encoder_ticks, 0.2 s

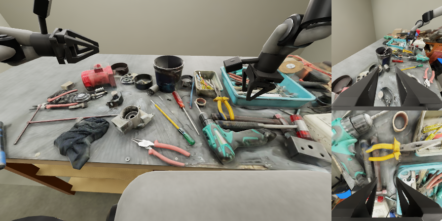R joints -127 54 -113 -103 45 31 -63, 398 -214 104, 2 5 -100, 99 -15 1, 45. L joints -91 82 -92 -85 90 -17 -73, 469 276 225, 37 -91 -17, -93 -37 0, 39. Torso joints 679. Base. Camera 62 61 364, 70 0 -71, 0 -100 0
601,2666,761,872,2563,2397,1334,45,1011,2978,1000,1076,3071,1855,1215,39,679,0,0,2048

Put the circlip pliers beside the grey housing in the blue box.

604,2674,789,840,2565,2438,1343,45,1011,2978,1000,1076,3071,1855,1215,40,679,0,0,2048
